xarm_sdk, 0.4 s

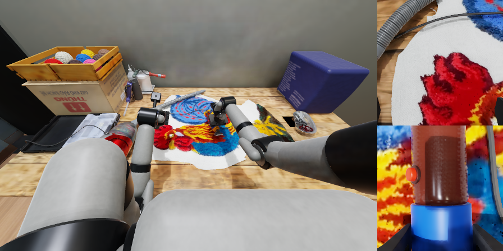R 630 -105 56, 35 8 -93, 20 -98 -1, 44. L 564 230 189, 76 13 -64, 0 -98 -19, 89. Base. Camera 66 59 627, 70 0 -71, 0 -100 0
right.set_servo_cartesian([630.4, -104.7, 56.4, -179.6, -21.2, 11.7])
right.set_gripper_position(414)
left.set_servo_cartesian([564.1, 229.9, 188.9, -163.2, -48.0, -12.7])
left.set_gripper_position(843)
base.move(0.0, 0.0, 0.0)

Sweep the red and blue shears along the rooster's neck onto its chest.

right.set_servo_cartesian([629.5, -149.0, 69.9, -179.7, -20.7, 11.3])
right.set_gripper_position(0)
left.set_servo_cartesian([564.1, 230.2, 189.0, -163.1, -48.0, -12.7])
base.move(0.0, 0.1, 0.1)
